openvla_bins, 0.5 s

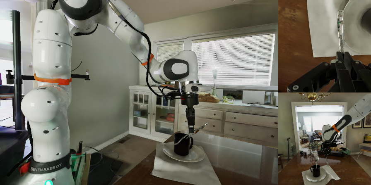R 234 167 610, 7 100 4, 30 -6 95, 11. Camera 410, 2 -100 -8

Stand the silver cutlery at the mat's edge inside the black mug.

147 99 172 110 128 70 0
